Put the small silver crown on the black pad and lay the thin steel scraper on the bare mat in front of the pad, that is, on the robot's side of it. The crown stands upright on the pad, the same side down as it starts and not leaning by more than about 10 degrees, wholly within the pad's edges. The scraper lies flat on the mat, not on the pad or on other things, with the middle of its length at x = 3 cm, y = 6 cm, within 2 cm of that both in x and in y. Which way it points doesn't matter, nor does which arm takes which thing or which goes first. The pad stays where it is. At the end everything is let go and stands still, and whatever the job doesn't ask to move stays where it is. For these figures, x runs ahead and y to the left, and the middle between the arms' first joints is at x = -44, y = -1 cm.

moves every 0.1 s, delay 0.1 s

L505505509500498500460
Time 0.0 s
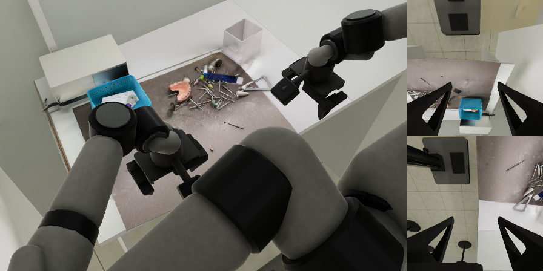C555 R561669388501600499445501584089e635581374 L484667339500600502416501445089e465597258

R498500498 L512510518499496499460
R498500498 L521519535499492499460
L527525546500490499469e505544540
L534529554500489498485e509543549
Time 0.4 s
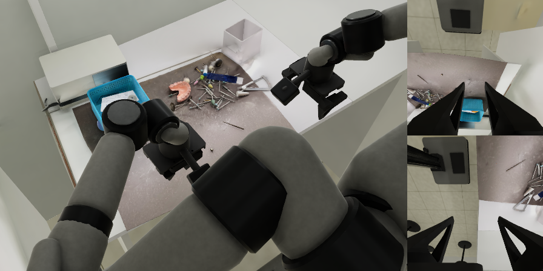C555 R561669388501600499445501584089e635581374 L488673348499600501421500438033e466608265

L532529558500488499500
L530531559501487500500
L535537554500489499500e523531552
L531541538499491498500e520518542
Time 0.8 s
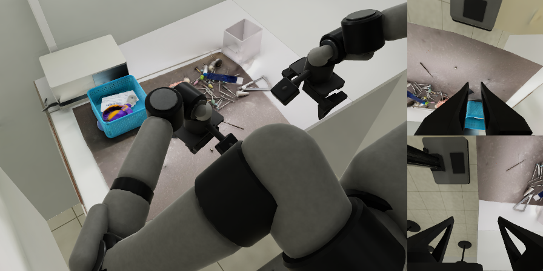C555 R561669388501600499445501584089e635581374 L499686370498600501434500425023e472624284

L521536530500492499500
L509522519501495499500
L507519506
L505511500e500496505
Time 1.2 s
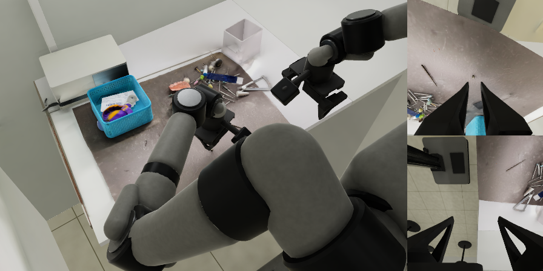C555 R561669388501600499445501584089e635581374 L505698381499600501441500419023e478630295

L502507498e498493503
L502501499
hold
hold
